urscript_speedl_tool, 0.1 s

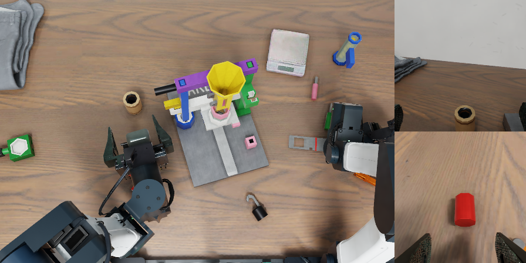R 454 883 269, 85 49 19, 21 2 -98, 51. L -134 749 269, -30 1 96, 96 1 30, 90. Camera 925, 0 95 33, 100 0 0

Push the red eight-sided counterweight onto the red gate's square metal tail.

speedl(in_tool([0.005, 0.001, 0.082, 0.00, 0.00, 0.00]), a=5) # right
rq_move(114) # right
speedl(in_tool([0.000, 0.000, 0.000, 0.00, 0.00, 0.00]), a=5) # left
rq_move(0) # left
